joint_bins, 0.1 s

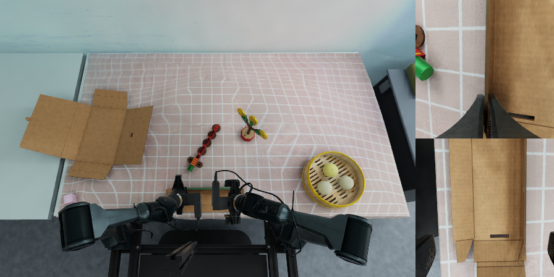R joints 66 70 -32 -6 38 -20, 108 -91 75, 17 25 -95, 98 0 18, 99. L joints -71 85 -30 47 28 -20, 156 76 32, 40 -17 -90, -91 -1 -41, 2. Camera 6 -21 1016, 35 0 -94, 0 -100 0

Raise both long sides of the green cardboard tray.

128 131 128 127 125 129 255 123 130 130 139 132 114 0
